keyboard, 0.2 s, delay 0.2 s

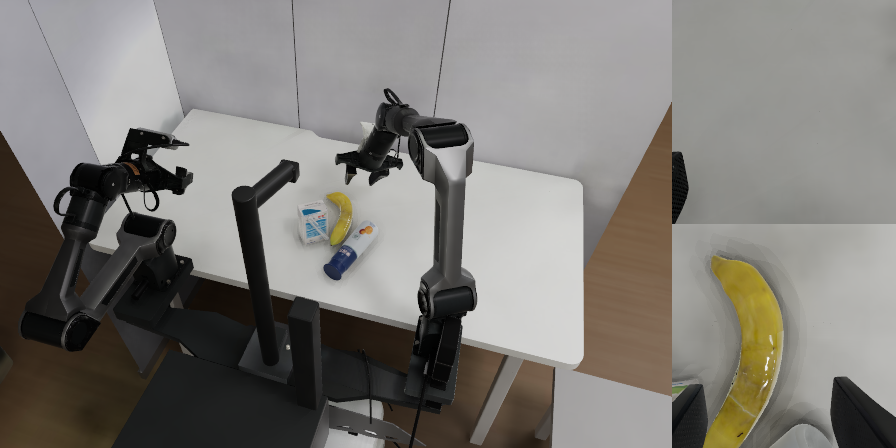R 60 909 1007, -28 94 18, 95 25 17, 56. L -356 768 869, 23 60 77, 96 -1 -28, 100. Camera 1030, 0 73 68, 100 0 0

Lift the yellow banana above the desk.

R> a2 f6 k1
